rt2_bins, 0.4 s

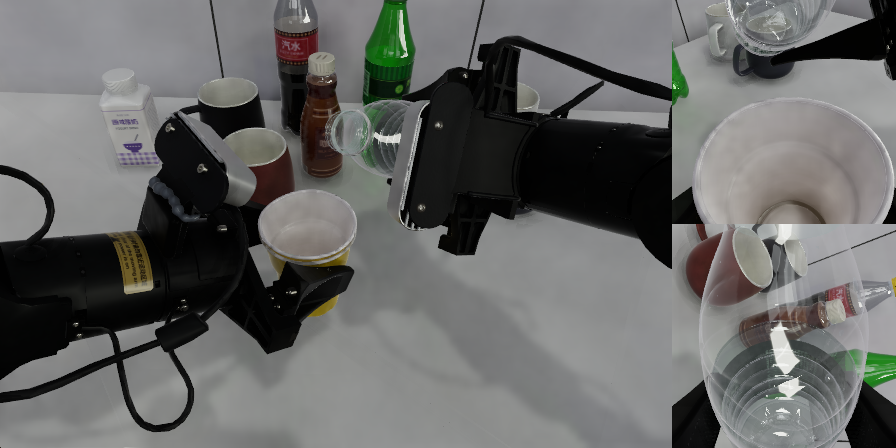R 321 -87 183, 75 53 -39, 53 -13 84, 60. L 245 -7 132, 55 -74 -40, -80 -60 0, 65. Camera 0 -28 398, 72 0 -70, 2 -100 2

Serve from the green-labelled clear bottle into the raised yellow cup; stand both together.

0 124 121 117 168 161 108 119 128 128 128 128 128 128 105
